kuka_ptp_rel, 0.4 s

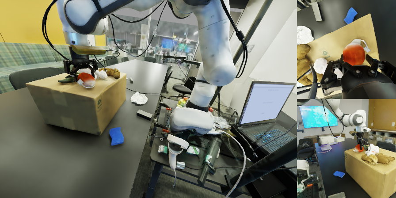R joints 2 26 14 -96 -5 122 32, 643 166 294, -2 -1 -100, 26 97 -1, 89. Camera 194 565 512, 17 -86 -49, -95 -27 15

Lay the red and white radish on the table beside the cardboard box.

PTP_REL {A1 0.05, A2 0.11, A3 -0.03, A4 -0.06, A5 0.02, A6 0.14, A7 0.02}
GRIP(85.2)
